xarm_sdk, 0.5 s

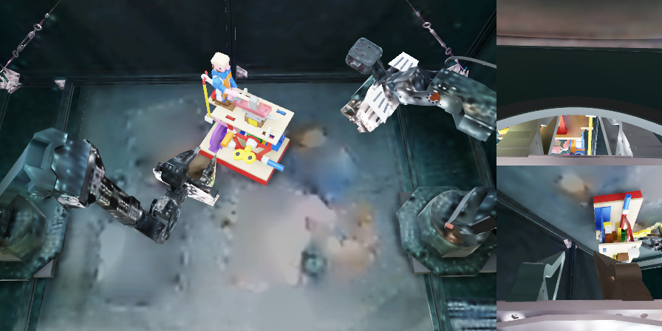R 193 -236 231, 40 48 -78, -78 62 -2, 37. L 173 65 59, 88 -48 -1, 47 88 -2, 40. Camera -313 -21 961, 45 -1 -89, -1 -100 1
right.set_servo_cartesian([192.9, -235.9, 231.4, -178.5, 38.6, -127.6])
right.set_gripper_position(570)
left.set_servo_cartesian([172.6, 64.7, 59.0, -109.2, 88.7, -137.5])
left.set_gripper_position(611)

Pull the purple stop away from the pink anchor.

right.set_servo_cartesian([192.9, -236.0, 231.3, -178.5, 38.6, -127.7])
left.set_servo_cartesian([172.7, 64.7, 58.6, -91.1, 88.3, -119.6])
left.set_gripper_position(367)
